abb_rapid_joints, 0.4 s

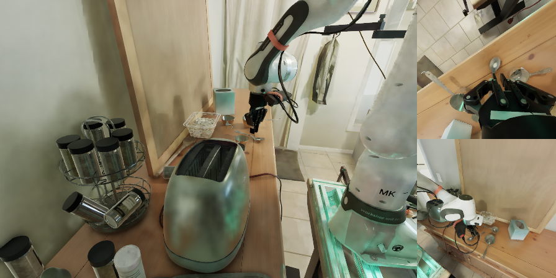R joints -36 0 -10 -143 1 145 -18, 334 -340 49, 4 0 -100, 48 88 2, 18. Camera 271 510 419, 27 -85 -44, -95 -30 -2
MoveAbsJ [-36.4,-0.2,-9.8,-143.0,1.3,144.9,-17.8], vmax, fine, tool0;
g_MoveTo 18.3;

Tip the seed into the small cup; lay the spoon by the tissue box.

MoveAbsJ [-35.9,14.6,-8.4,-122.5,-2.6,122.9,-11.9], vmax, fine, tool0;
g_MoveTo 24.5;
